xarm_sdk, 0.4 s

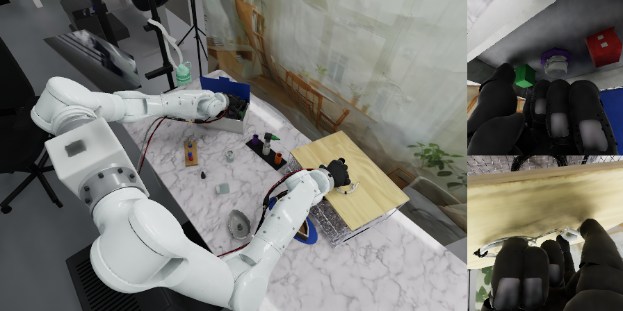R 633 -236 196, 51 65 -57, -78 62 0, 22, tips 1 -123 193, 20 -145 184, 11 -119 114, 15 -111 103, 21 -115 96. L 636 283 79, 24 -33 -91, 80 60 0, 31, tips -30 135 201, -22 166 201, -11 118 119, -7 114 105, 2 117 92. Camera 42 -428 964, 37 47 -80, 79 -61 0
right.set_servo_cartesian([633.0, -235.6, 196.4, -180.0, 55.6, -128.4])
right.set_gripper_position(206)
right.move_thumb(0.8, -123.4, 193.3)
right.move_index(19.6, -144.7, 183.7)
right.move_middle(10.6, -119.1, 113.5)
right.move_ring(14.8, -110.9, 102.9)
right.move_little(20.8, -114.7, 96.1)
left.set_servo_cartesian([635.5, 283.2, 79.1, -180.0, 24.0, 126.7])
left.set_gripper_position(291)
left.move_thumb(-30.3, 135.2, 201.2)
left.move_index(-22.3, 165.7, 200.9)
left.move_middle(-11.2, 118.0, 118.9)
left.move_ring(-7.2, 114.4, 105.2)
left.move_little(1.9, 117.2, 92.1)

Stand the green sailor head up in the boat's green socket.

right.set_servo_cartesian([633.6, -233.9, 197.0, -180.0, 55.6, -128.4])
right.set_gripper_position(423)
right.move_thumb(-5.9, -118.0, 194.9)
right.move_index(13.8, -160.5, 196.1)
right.move_ring(14.7, -111.0, 102.8)
left.set_servo_cartesian([635.7, 283.1, 79.3, -179.9, 24.0, 126.7])
left.set_gripper_position(0)
left.move_thumb(-22.3, 142.0, 198.5)
left.move_index(-16.7, 156.3, 197.3)
left.move_little(1.9, 117.3, 92.0)
